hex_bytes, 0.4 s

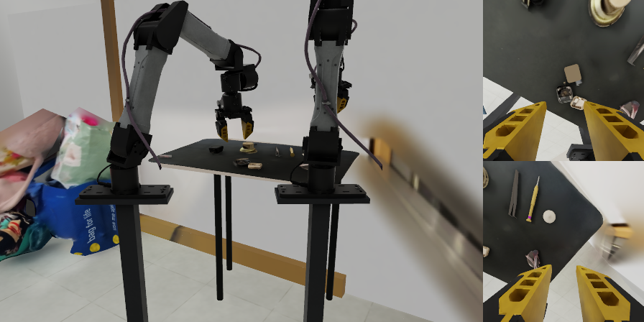R 277 151 1129, 7 97 22, 97 -12 23, 34. L -20 225 1098, 7 99 8, 96 -9 26, 52. Camera 312, 0 27 96, 100 0 0

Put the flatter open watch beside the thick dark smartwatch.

800800800800800800A3474880C87D82D7E8706748
